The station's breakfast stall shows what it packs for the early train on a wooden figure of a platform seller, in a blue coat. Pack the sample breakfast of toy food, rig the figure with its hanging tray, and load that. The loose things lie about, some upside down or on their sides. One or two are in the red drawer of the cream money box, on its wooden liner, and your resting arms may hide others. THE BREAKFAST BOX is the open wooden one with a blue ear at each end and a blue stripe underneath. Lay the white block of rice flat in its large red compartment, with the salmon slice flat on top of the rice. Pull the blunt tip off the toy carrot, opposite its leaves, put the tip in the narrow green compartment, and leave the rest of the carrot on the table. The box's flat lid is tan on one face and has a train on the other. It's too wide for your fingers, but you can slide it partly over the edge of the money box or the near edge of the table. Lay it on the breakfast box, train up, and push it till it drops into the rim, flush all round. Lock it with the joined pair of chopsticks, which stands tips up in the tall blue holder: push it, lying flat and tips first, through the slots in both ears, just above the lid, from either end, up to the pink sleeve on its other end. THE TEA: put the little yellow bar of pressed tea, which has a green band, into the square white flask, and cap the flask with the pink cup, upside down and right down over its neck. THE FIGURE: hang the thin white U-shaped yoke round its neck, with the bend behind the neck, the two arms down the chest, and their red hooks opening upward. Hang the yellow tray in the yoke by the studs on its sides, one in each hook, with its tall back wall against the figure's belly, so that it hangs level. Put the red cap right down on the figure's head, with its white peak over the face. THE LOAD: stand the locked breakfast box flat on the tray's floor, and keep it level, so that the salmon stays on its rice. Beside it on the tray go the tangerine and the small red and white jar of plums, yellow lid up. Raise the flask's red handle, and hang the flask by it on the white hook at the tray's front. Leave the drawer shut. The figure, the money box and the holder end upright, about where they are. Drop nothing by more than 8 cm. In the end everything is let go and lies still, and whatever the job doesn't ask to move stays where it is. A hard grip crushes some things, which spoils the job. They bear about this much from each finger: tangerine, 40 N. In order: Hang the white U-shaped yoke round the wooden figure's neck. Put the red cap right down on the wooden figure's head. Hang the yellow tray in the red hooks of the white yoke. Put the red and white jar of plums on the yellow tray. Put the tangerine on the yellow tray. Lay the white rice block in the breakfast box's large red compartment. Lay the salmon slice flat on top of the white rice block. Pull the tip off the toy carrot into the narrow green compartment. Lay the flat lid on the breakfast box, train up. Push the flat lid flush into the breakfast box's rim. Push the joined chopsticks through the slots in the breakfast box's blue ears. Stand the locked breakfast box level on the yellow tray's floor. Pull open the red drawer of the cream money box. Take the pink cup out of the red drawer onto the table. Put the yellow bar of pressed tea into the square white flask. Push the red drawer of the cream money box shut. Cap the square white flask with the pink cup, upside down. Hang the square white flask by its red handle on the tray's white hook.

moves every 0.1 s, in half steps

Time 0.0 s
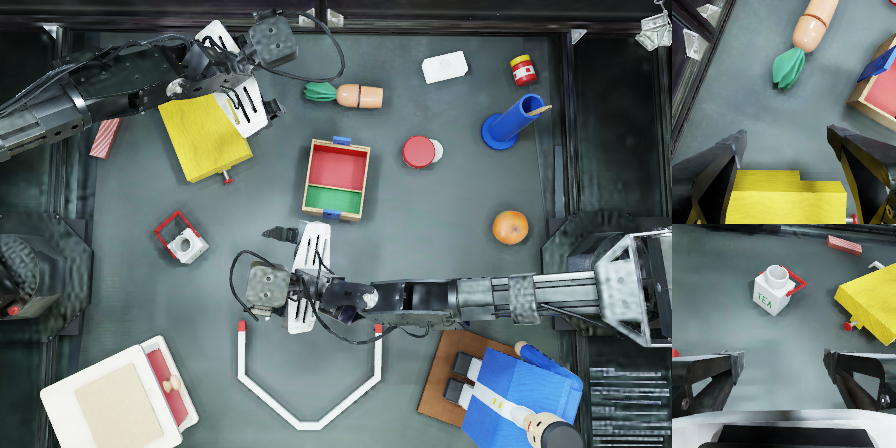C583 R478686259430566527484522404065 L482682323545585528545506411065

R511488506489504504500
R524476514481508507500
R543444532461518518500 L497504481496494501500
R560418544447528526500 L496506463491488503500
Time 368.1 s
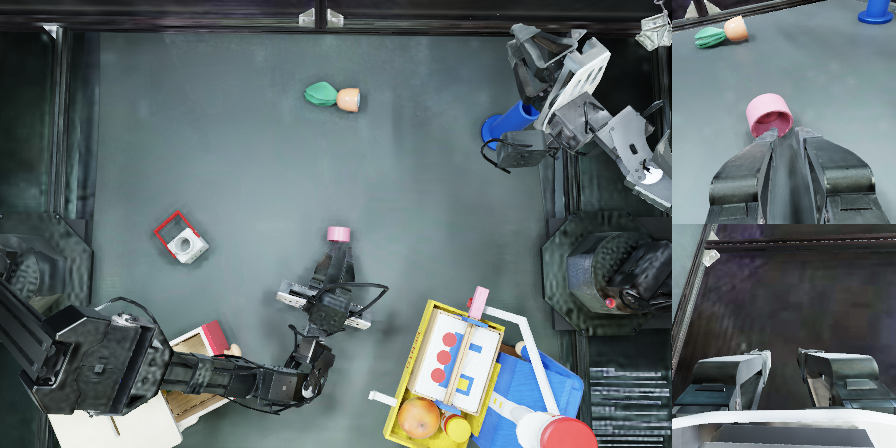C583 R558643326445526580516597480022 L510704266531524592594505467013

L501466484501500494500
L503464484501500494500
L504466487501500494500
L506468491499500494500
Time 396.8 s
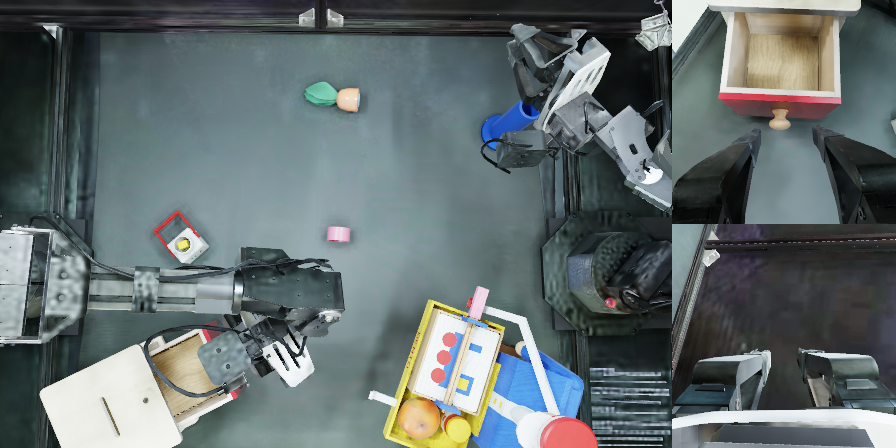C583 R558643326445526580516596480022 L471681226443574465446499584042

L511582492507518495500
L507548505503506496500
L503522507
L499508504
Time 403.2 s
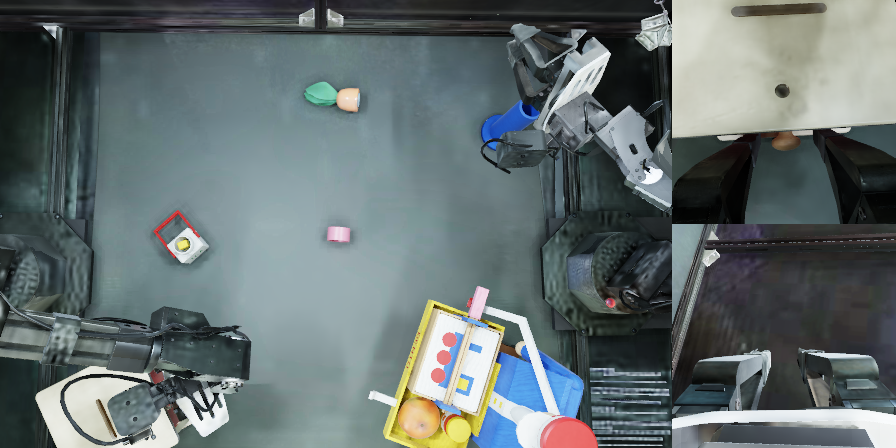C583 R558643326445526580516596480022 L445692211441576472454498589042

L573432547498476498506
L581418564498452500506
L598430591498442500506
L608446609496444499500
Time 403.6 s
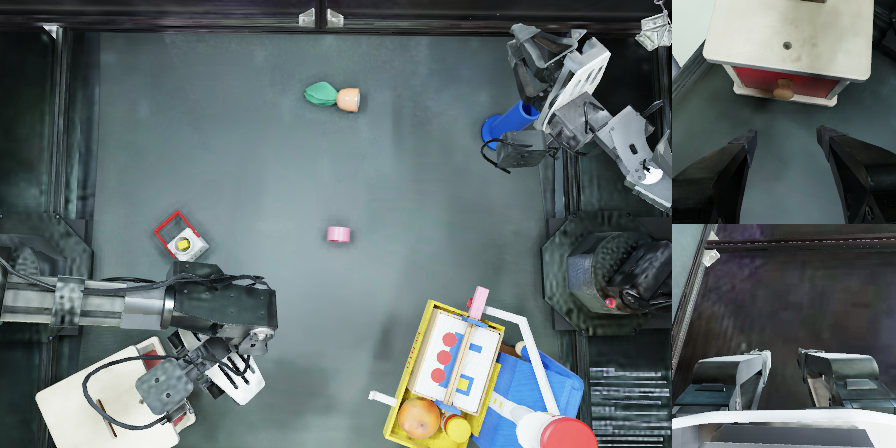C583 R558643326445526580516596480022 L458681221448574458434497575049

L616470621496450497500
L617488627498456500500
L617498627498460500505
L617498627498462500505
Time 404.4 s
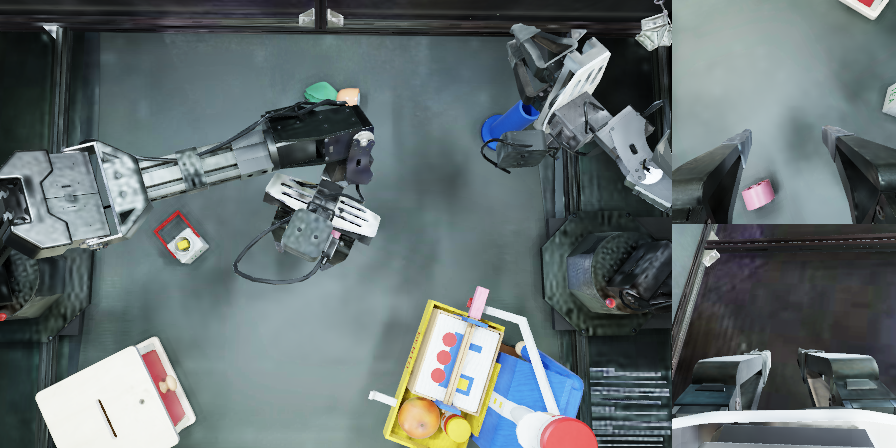C583 R558643326445526580516596480022 L497681260473571435406496535058

L588560606498450498505
L569588588499446496500
L548580563499456496500
L533558546501468496500
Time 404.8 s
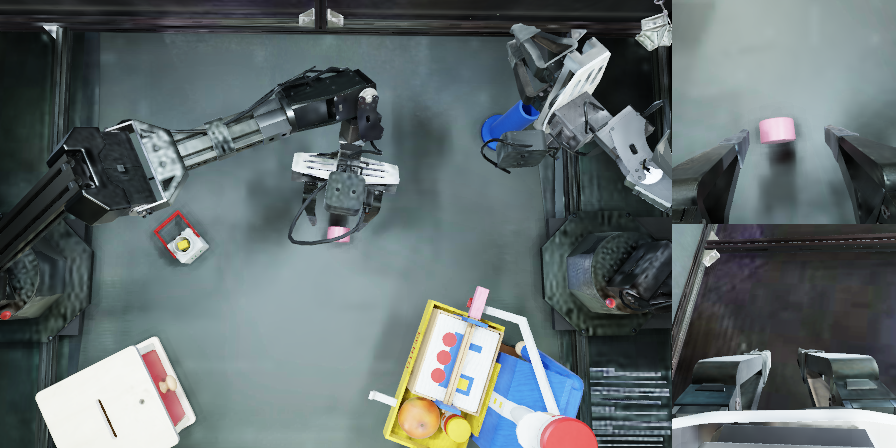C583 R558643326445526580516596480022 L507694272490570430401496509061

L515530529501482496500
L509508522501490496500
L503498519501494496500
L503496521
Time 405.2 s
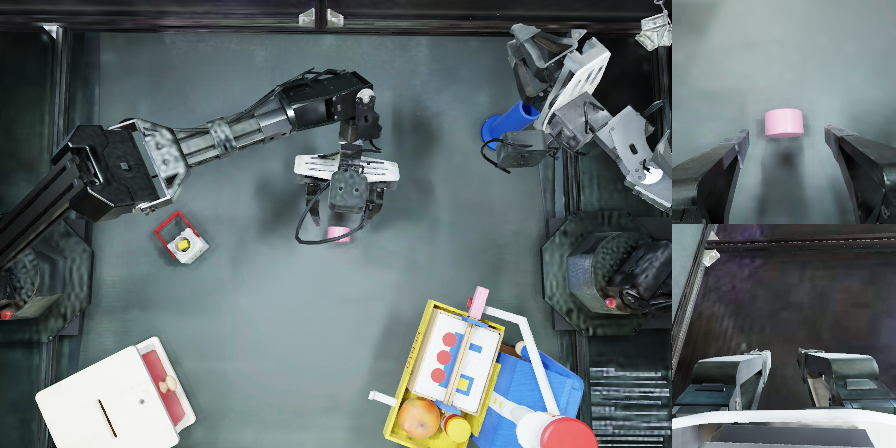C583 R558643326445526580516596480022 L508697272493570429400496505061

L503496521
L503494521
L502494523
L502494523
L500496522
L503496521
L503494521
L502494523
L500494522
L503494521
L502494523
L502494523503496496500
L502494523
L502494523503496496500
L503494521
L502494523
L502494523
L502494523503496496500
L502494523
L502494523
L502492523
L504500515
L503506509
L502514500
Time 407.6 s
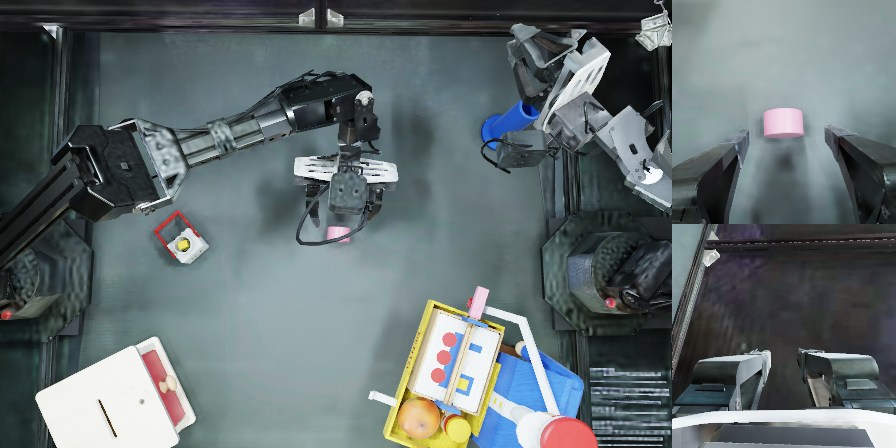C583 R558643326445526580516596480022 L508700272493570429400495504061

L502510498
L505504497503500494500
L507498497503500494500
L506494499503500494500
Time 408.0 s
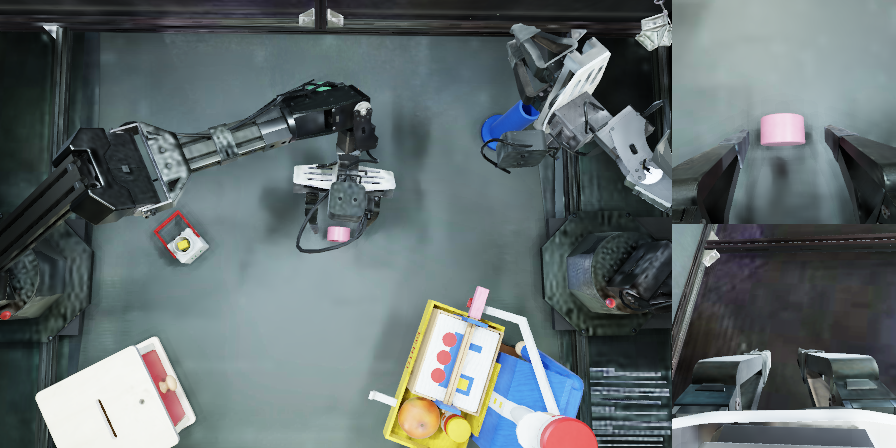C583 R558643326445526580516596480022 L508703269493569428400494504061

L506496501503500492500
L506496501503500492500
L506494501503498492500
L508490503503498492500
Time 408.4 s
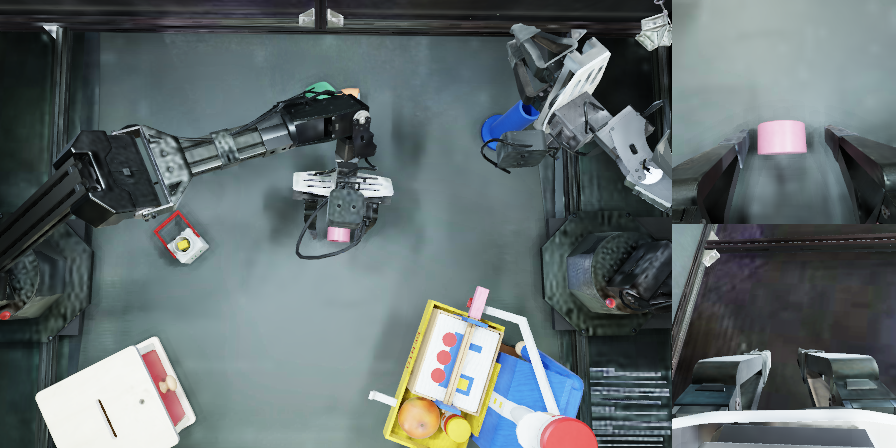C583 R558643326445526580516596480022 L507706267492569428400493504061

L509482508503500492500
L510478512504500490500
L508478513503500492500
L510478514503498492500
L510476514504498490500
L510476512504498490500
L510476514503498492500
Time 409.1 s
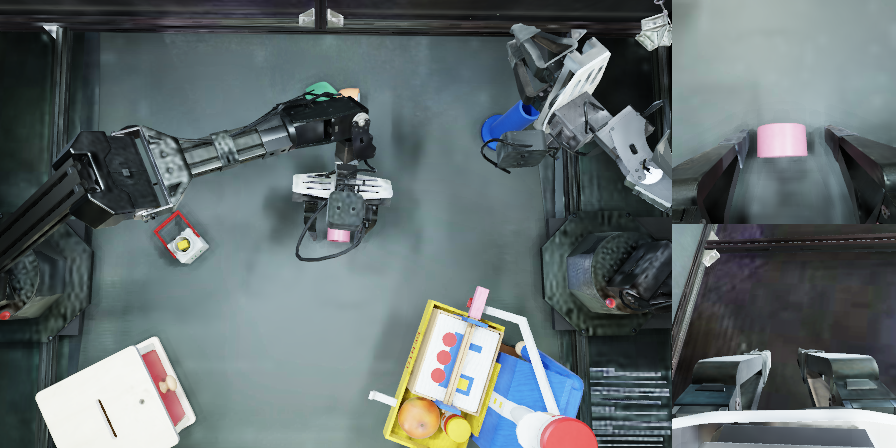C583 R558643326445526580516596480022 L507706267493569428400493504061

L510478514503500492500
L508478511503500492500
L510478514503500492500
L510478514504498490500
L510478514504498490500
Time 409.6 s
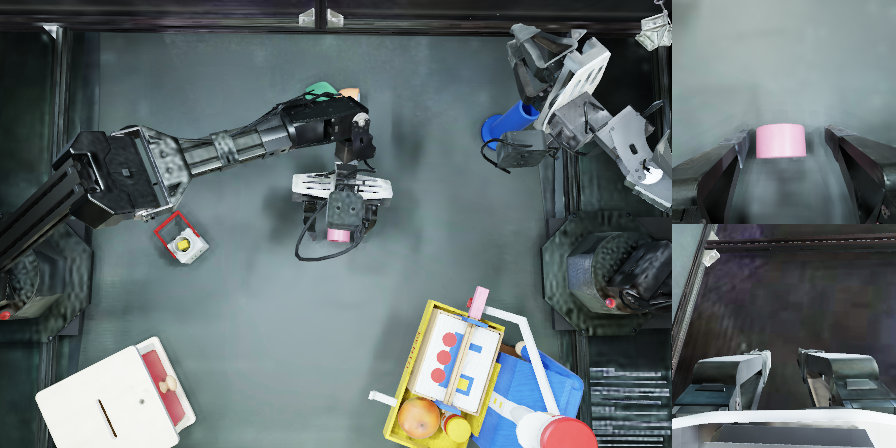C583 R558643326445526580516596480022 L507706267493569428400493504061

L510478512503500492500
L510478514503500492500
L510478514503500492500
L512478514503498492500
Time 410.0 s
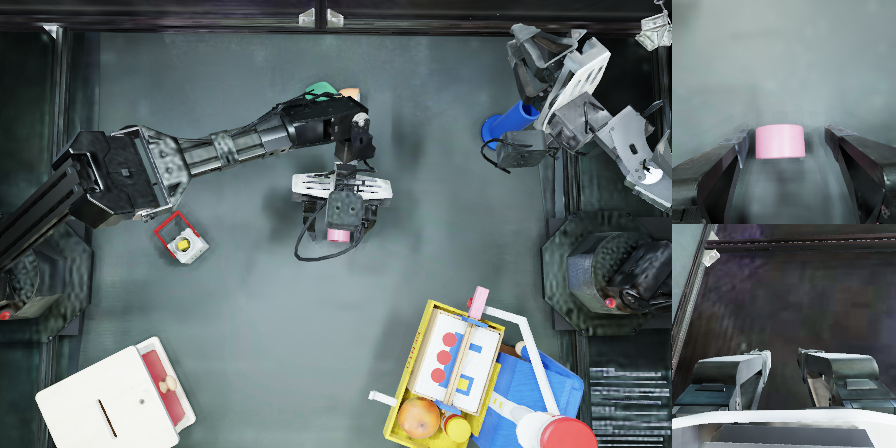C583 R558643326445526580516596480022 L507706267492569428400493504061

L512480512503498492500
L512480514504498490500
L512480514504500490500
L512478514503500492500
L510478514503498492500
L510480514503498492500
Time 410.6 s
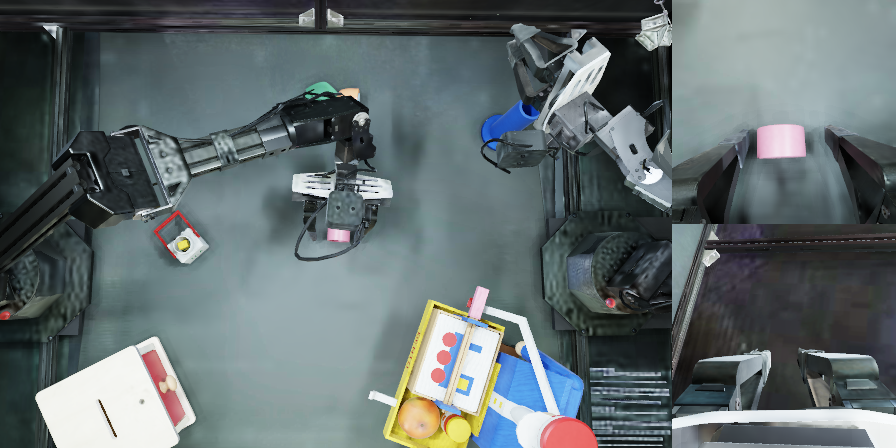C583 R558643326445526580516596480022 L507706267493569428400494504061

L510482514503498492500
L510480514503498492500
L510482514503498492500
L510482514503498492500
L510482514503498492500
L508482513503498492500
L510480514503500492500
L508480511503500492500
L508480513503498492500
L510482514503498492500
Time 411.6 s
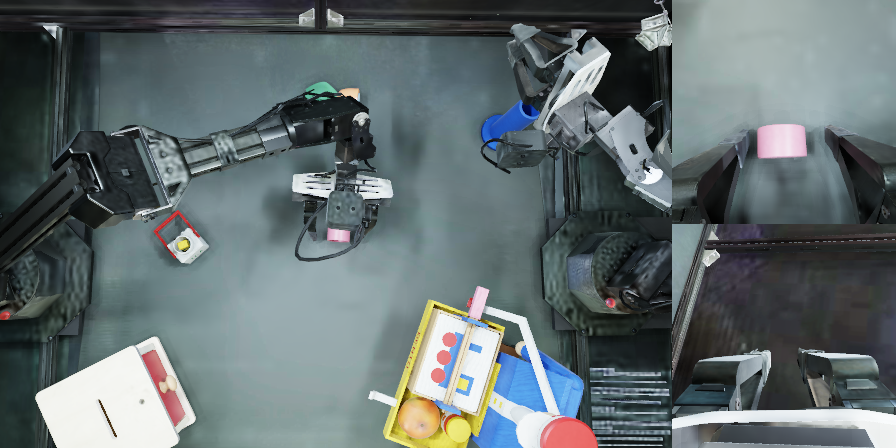C583 R558643326445526580516596480022 L507706267493569428400494504061

L508480513503498492500
L508480511503500492500
L508480511503500492500
L508480511503500492500
L508482513503500492500
L508480513503500492500
L508480513503500492500
L510480514503500492500
L510480514503498492500
L510480514503500492500
L510480514503498492500
L510480514503498492500
L510480514503498492500
L510480514503498492500
L510480514503498492500
L510480514503498492500
L510480514503498492500
L510480514503498492500
L510480514503498492500
L510482514503498492500
L510480514503498492500
L510480514503498492500
L510480514503498492500
L508482513503498492464
L510480514503498492464
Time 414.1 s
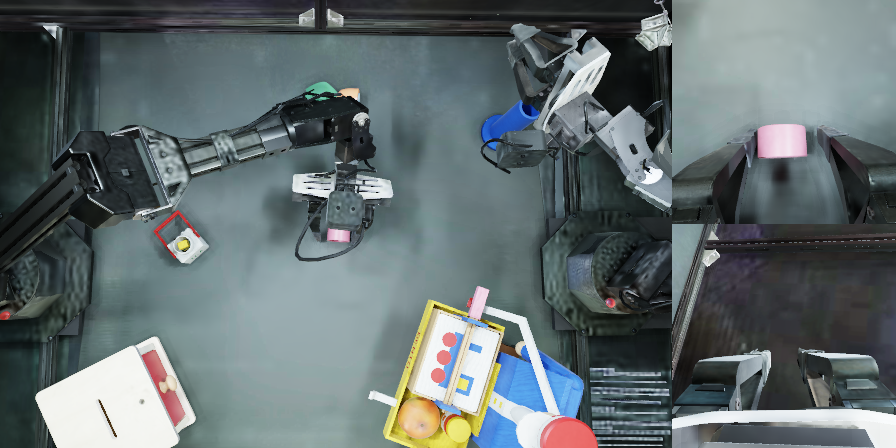C583 R558643326445526580516596480022 L507706267493569428400494504043

L508482513503500492477
L508478513503500492490
L510480514503500492490
L510480514503500492490
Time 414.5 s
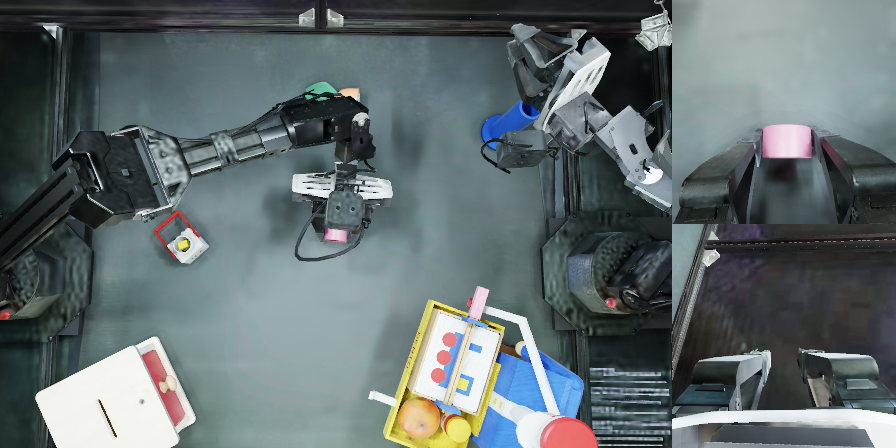C583 R558643326445526580516596480022 L507706267492569428400494504036

L510480514503500492490
L510480514503498492490
L512480514505498493490
L512480514505498493490
L510480514503498492490
L510480514503498492490
L510482514503498492490
L510480514503498492490
L510482514503498492490
L510480514503498492490
L510480514503498492490
L510480514503498492490
L510480514503498492490
L510482514503498492490
L510480514503498492490
L508482513503498492490
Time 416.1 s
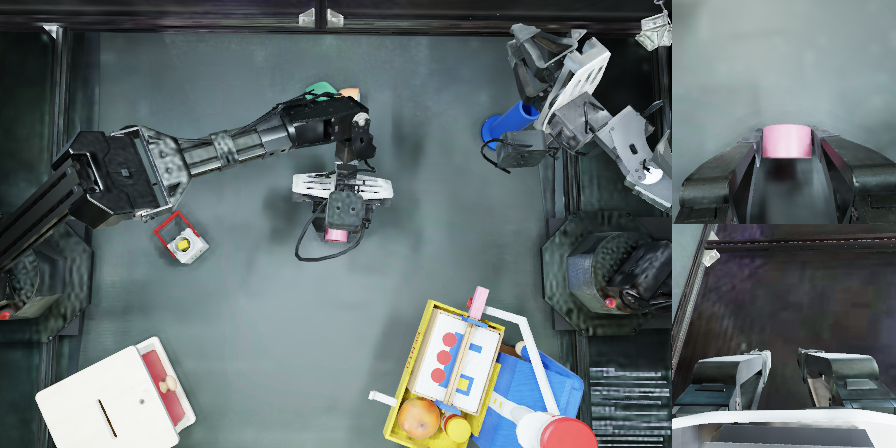C583 R558643326445526580516596480022 L507706267493569428400494504036

L508482513503500492490
L506482513503500494490
L506482513
L508484513503498494490
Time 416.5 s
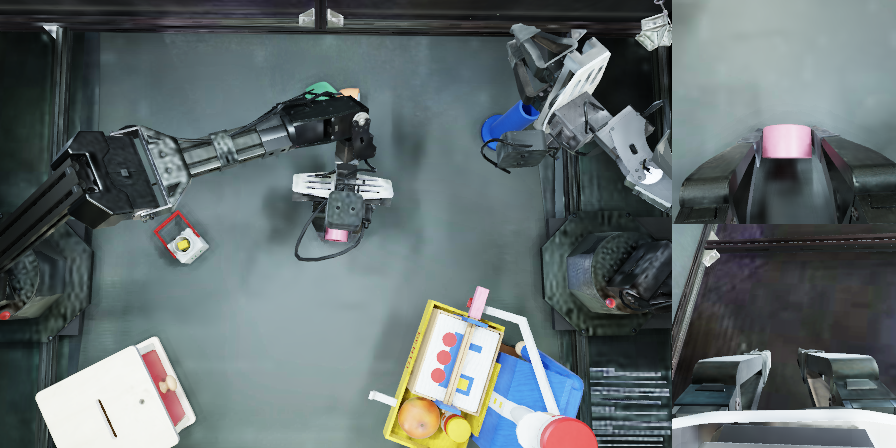C583 R558643326445526580516596480022 L507705267493569428400494504036

L508484513503498494490
L508484513503498494490
L508484513503498494490
L508484513503498494490
L506486513503498494490
L506474513503498494490
L506464513503498494490
L504434511505498497490
L506410513507496497490
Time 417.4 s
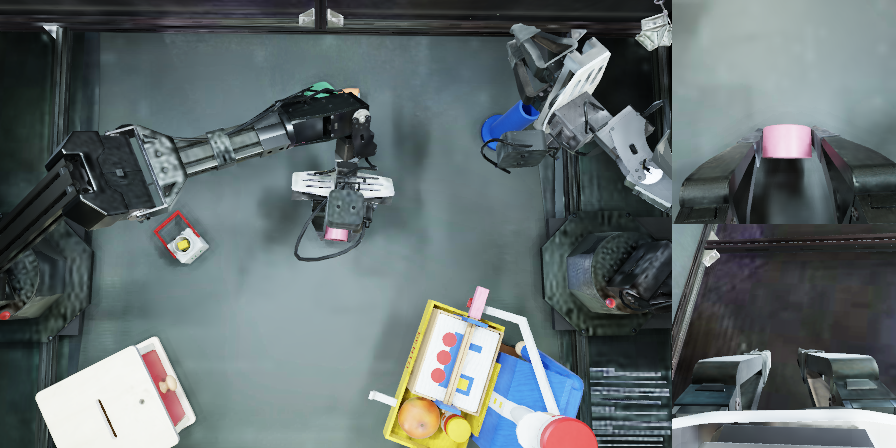C583 R558643326445526580516596480022 L507701267493570429400493504036

L494410513524488512490
L480422511540480525490
L465440504549476532490
L452458498551474537490
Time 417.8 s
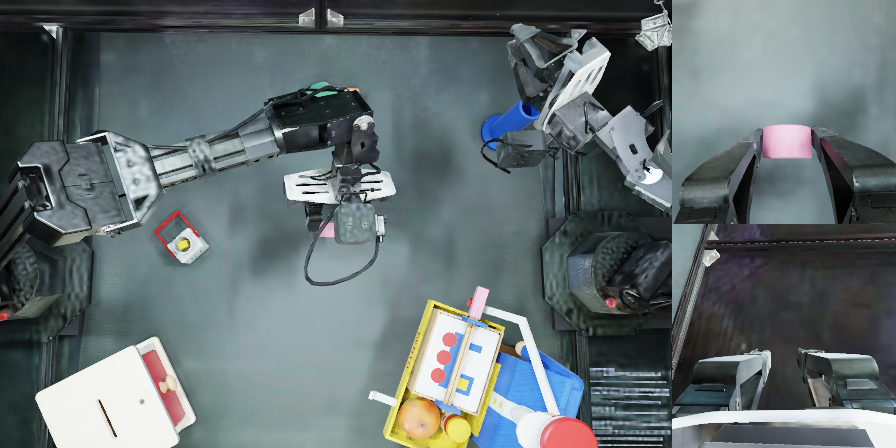C583 R558643326445526580516596480022 L504690268488580442403479491036

L429474498550472539490
L413482502550472541490
L392486502552474541490
L380490500552476541490
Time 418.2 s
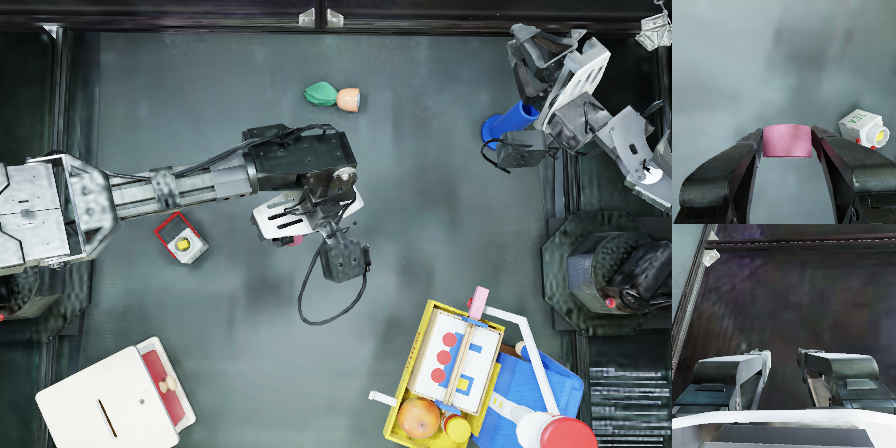C583 R558643326445526580516596480022 L485688266469589467418458462036

L374492500557478538490
L370494501559482534490
L372494499564488529490
L374496500567494525490
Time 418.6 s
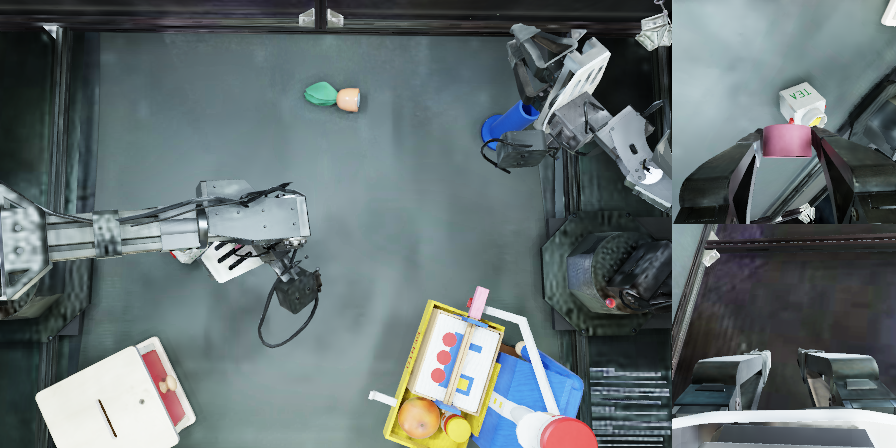C583 R558643326445526580516596480022 L465687264453588491432458440036

L398500503570502518490
L420502507571506512490
L446502509568512503490
L462504512565514497490
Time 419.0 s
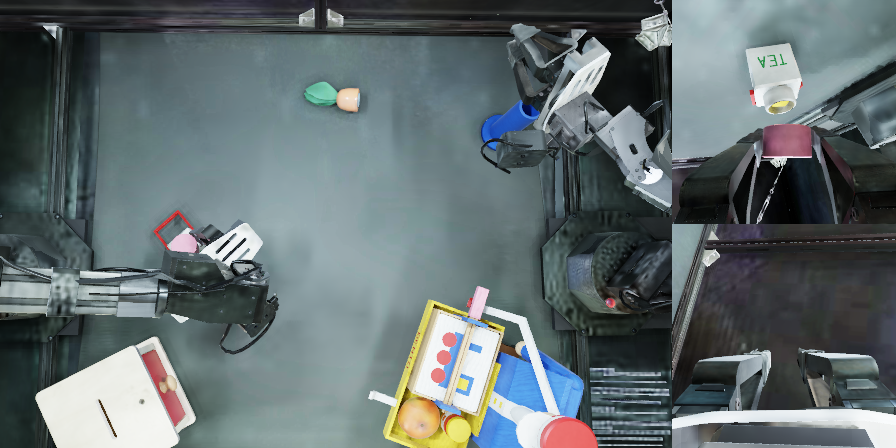C583 R558643326445526580516596480022 L448686263446578532434485427036

L478504513549514496490
L488502512535512496490
L496500513519506497490
L500500512510504500490
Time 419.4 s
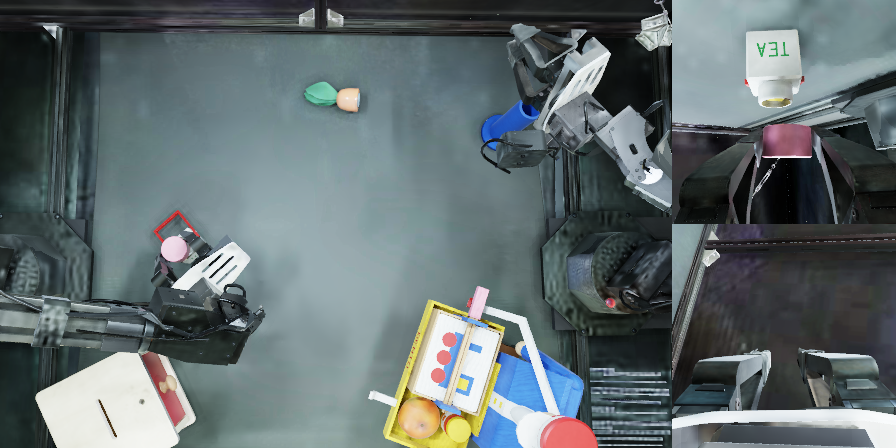C583 R558643326445526580516596480022 L445686264450572549429499429036

L502502511
L503502509
L503502509
L503502509
L503502509
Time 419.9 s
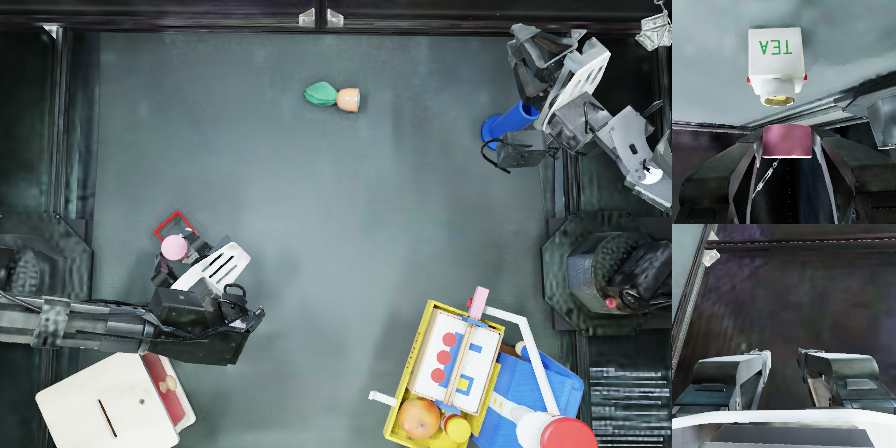C583 R558643326445526580516596480022 L446686264451571550429500430036

L501502506
L501502506
L499502504
hold
hold
L499504504
L500504502
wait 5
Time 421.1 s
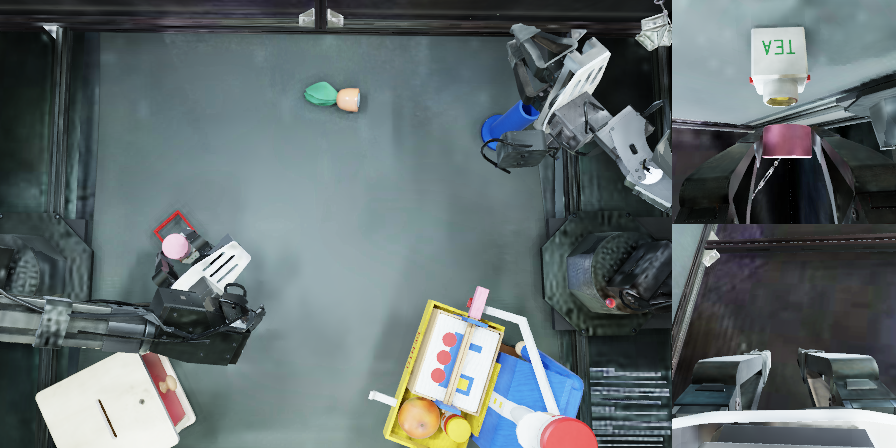C583 R558643326445526580516596480022 L446686265451570551428501430036

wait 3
L500502502500500498490
L499506504
L501510506501500496490
L501512508503500494490
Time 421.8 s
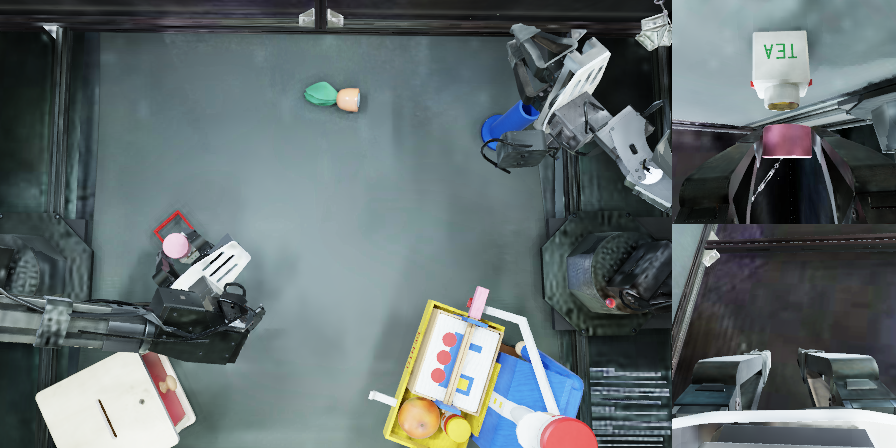C583 R558643326445526580516596480022 L446688265452571552428502430036

L500514510
L499514508
L499514506500498498490
L499512504
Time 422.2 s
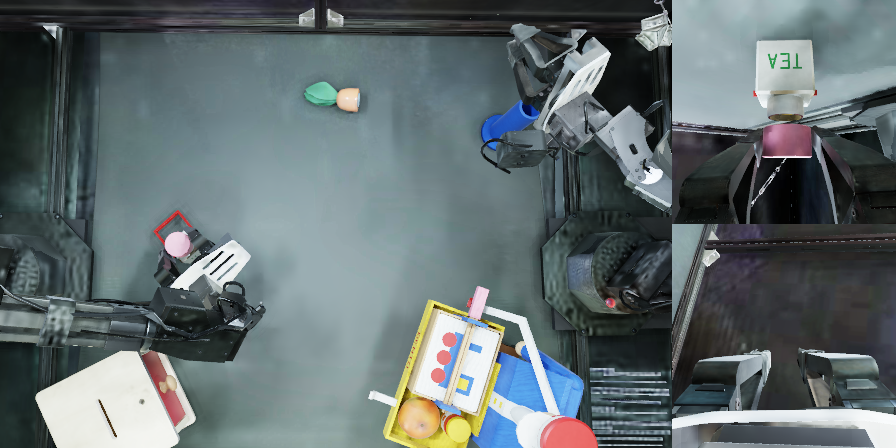C583 R558643326445526580516596480022 L446690266453571553428504431036

L499508504
L499506504
L499504504
L499502504
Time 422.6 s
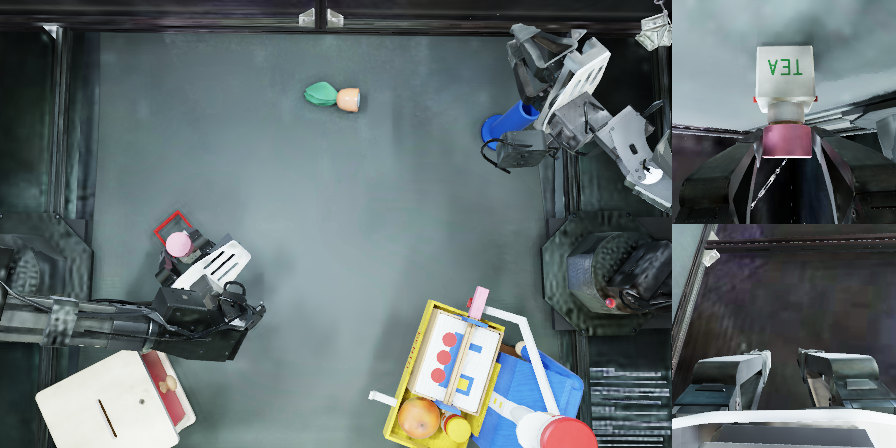C583 R558643326445526580516596480022 L446691266453571552428504431036

L499500504
L499500504
L499500504
L499500504
L499500504
L499500504
hold
L499500504
hold
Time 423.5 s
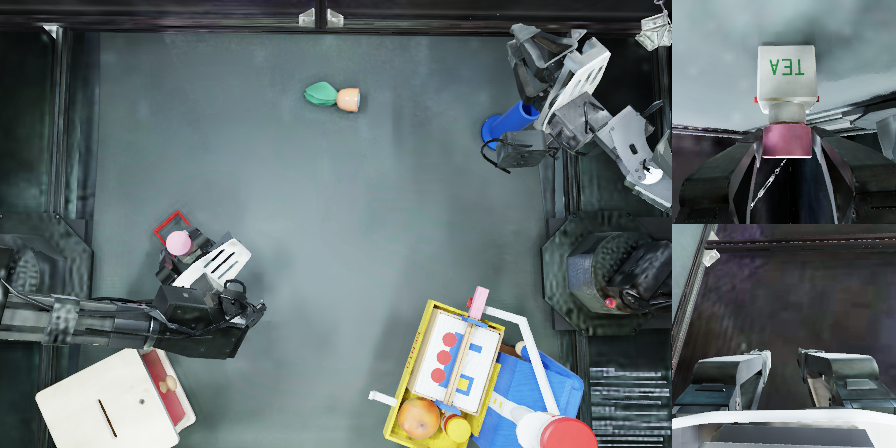C583 R558643326445526580516596480022 L446692266453571552428504430036

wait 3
L498502500
L496508501
L496510501
L498514500
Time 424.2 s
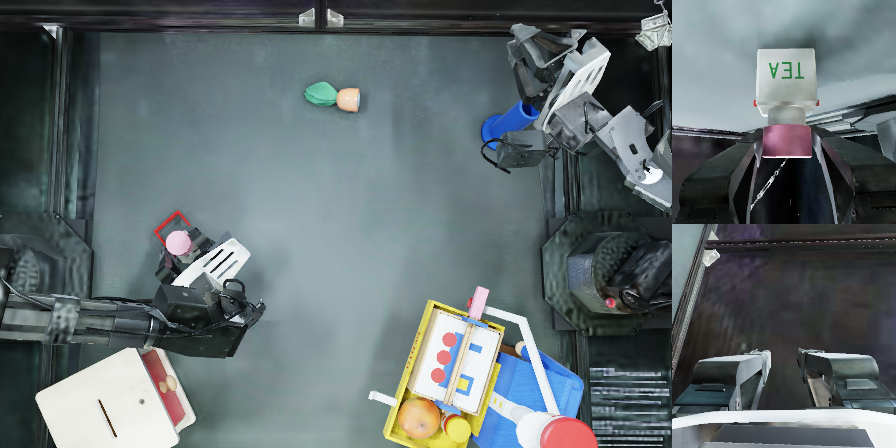C583 R558643326445526580516596480022 L445693267453571552428504430036

L498514500
L498514500
L498514500
L500514500
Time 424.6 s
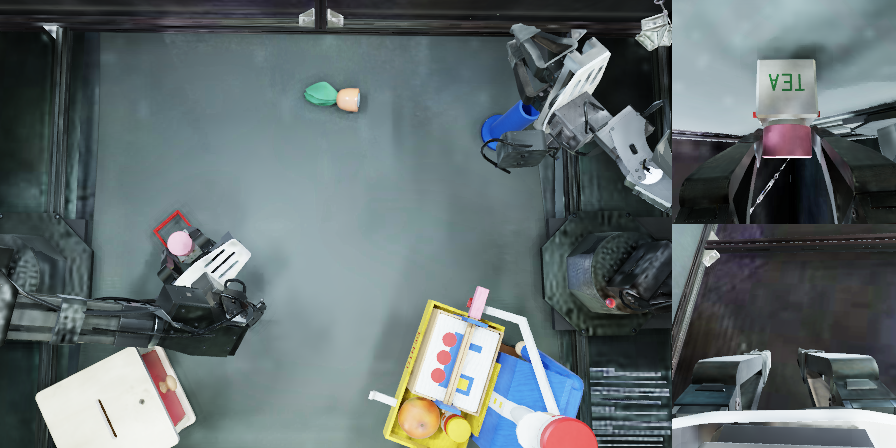C583 R558643326445526580516596480022 L445695267453571552429504430036

L502510498
L500500500
hold
L500498500
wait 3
L502498498500500500514
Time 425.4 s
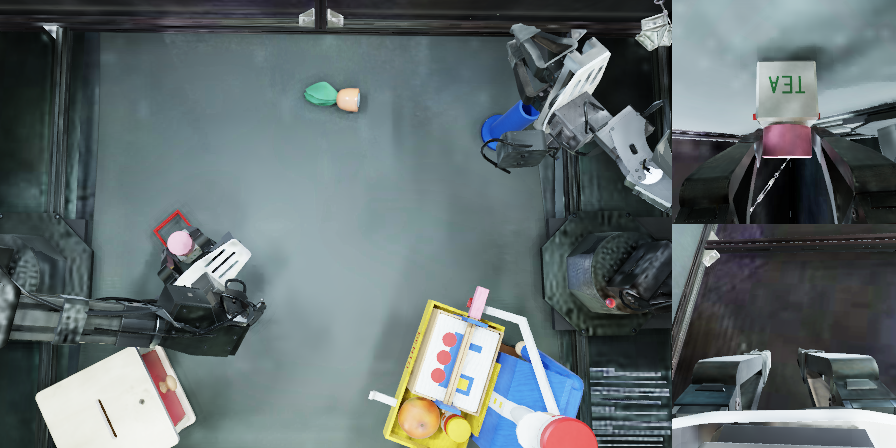C583 R558643326445526580516596480022 L445695267453571552428504430038

hold
L500498498500500500511
hold
L500498498500500500506
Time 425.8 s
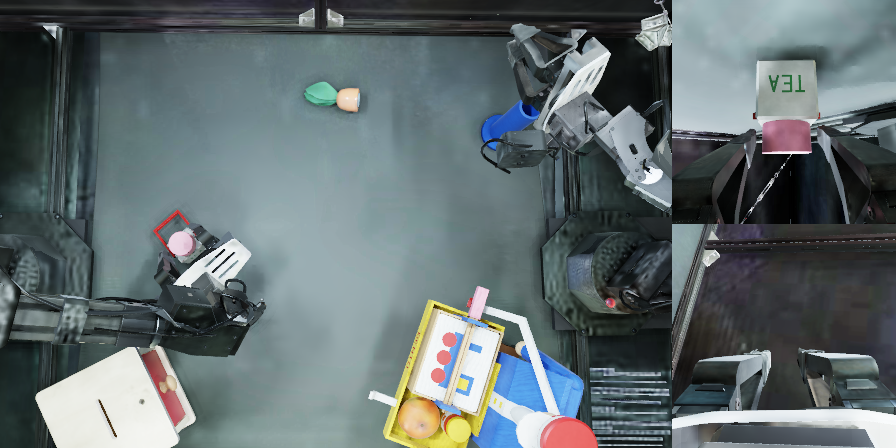C583 R558643326445526580516596480022 L445695267453571552429504430050

L500498498500500500505
hold
hold
L508486491
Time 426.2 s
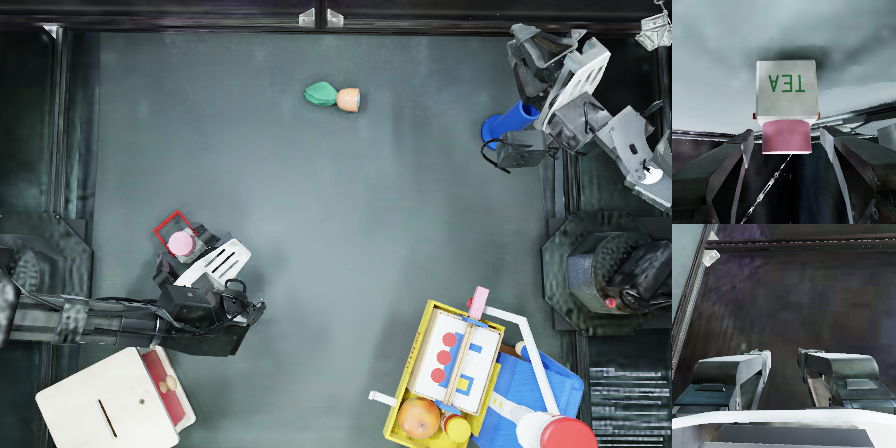C583 R558643326445526580516596480022 L445695267452571552429504430054

L512474486
L525452472498494498500
L534432463499486496500
L525434470501466494500
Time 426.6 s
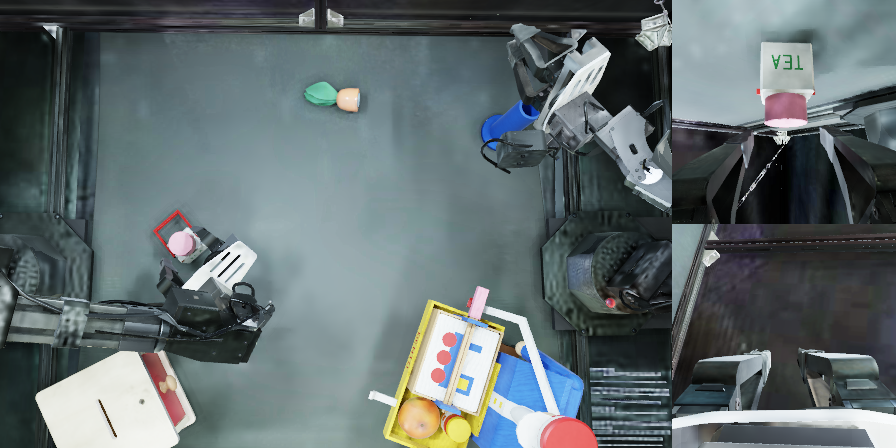C583 R558643326445526580516596480022 L447689264449570550433504426054

L511446482501446492500
L501460494501434492500
L495468503501428494500
L495474505501428494500
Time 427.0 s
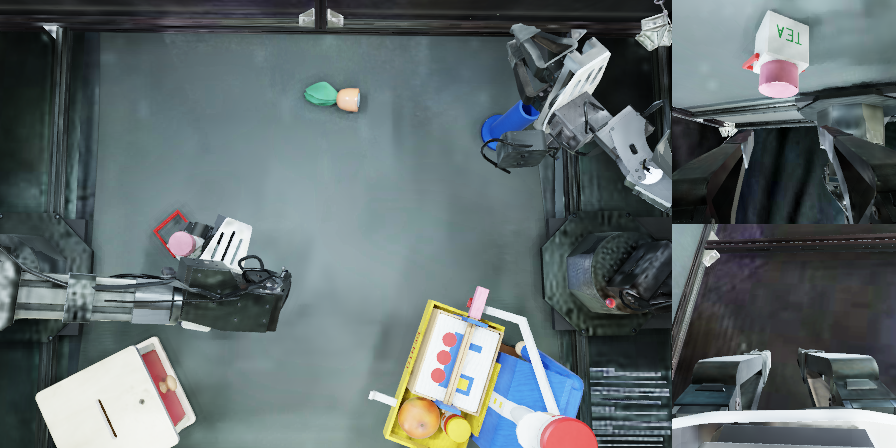C583 R558643326445526580516596480022 L447680262436572527470509405054

L495478505501428494500
L493480507501428496500
L492482509501430494500
L490484511501430494505
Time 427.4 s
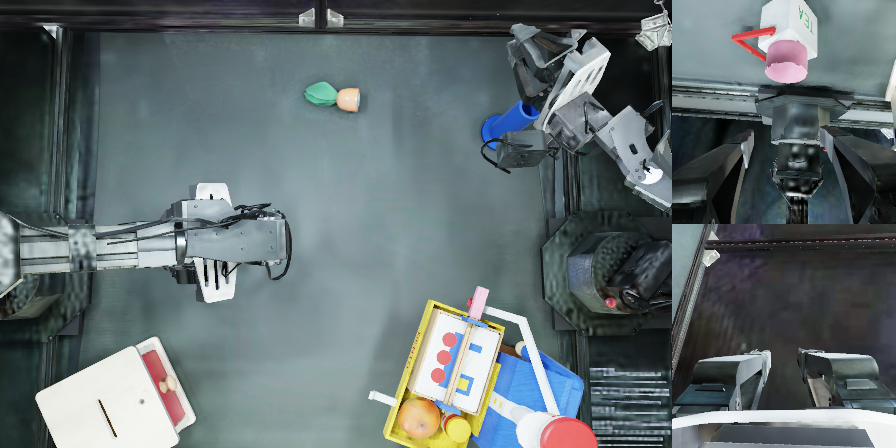C583 R558643326445526580516596480022 L445678263432573499515512402055

L490484511501430492505
L488486512502428490500
L483490515501428492500
L483492517501430492500
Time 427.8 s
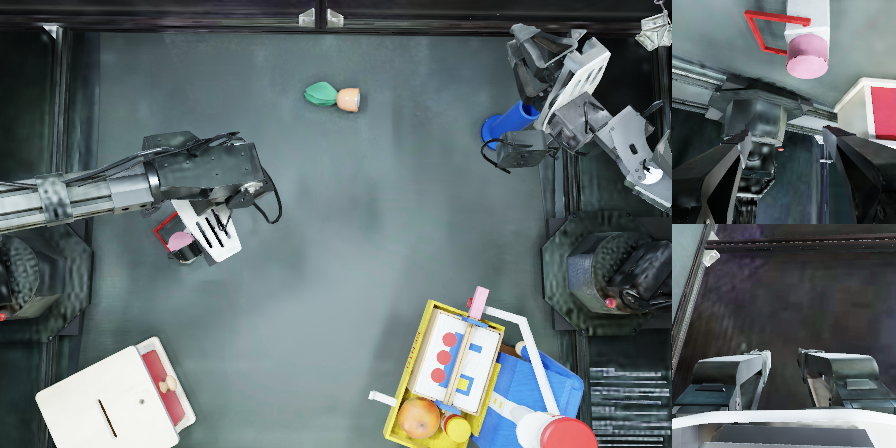C583 R558643326445526580516596480022 L442676266441576471556513418058

L483494517501430492500
L483496515502428490500
L483496515501428492500
L485498518503428492500
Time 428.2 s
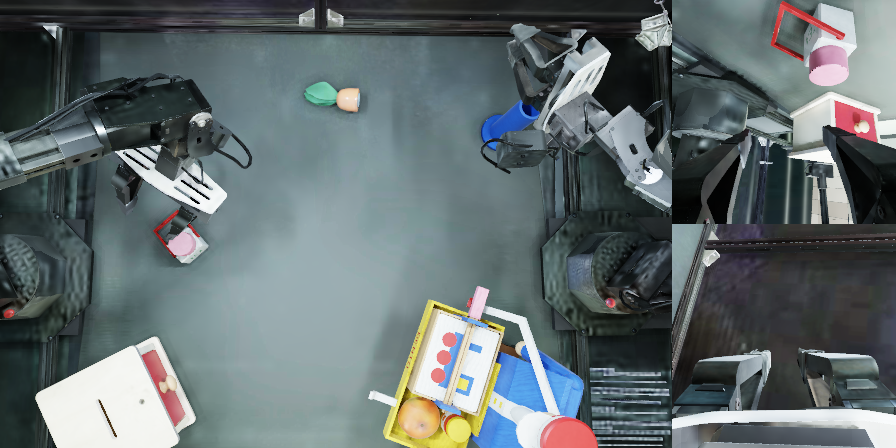C583 R558643326445526580516596480022 L439676269462579451587512452058

L485500518503430492500
L488508514501430492505
L488516514501430492505
L492526511501428492500
